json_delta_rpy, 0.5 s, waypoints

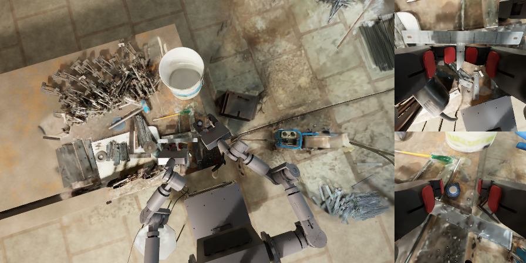R 764 -94 31, 63 16 -76, 25 -97 -1, 106. L 650 137 53, 33 -12 -94, -32 -95 0, 2. Camera 576 4 1420, 9 -3 -100, -30 -96 0

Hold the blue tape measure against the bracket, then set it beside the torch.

{"right": {"position": {"x": 1.2, "y": -1.2, "z": -5.0}, "rotation": {"roll": -0.1, "pitch": -0.1, "yaw": 0.0}}, "left": {"position": {"x": -1.3, "y": -4.1, "z": 0.7}, "rotation": {"roll": -0.2, "pitch": -0.1, "yaw": -0.4}, "grip": 0.00}}
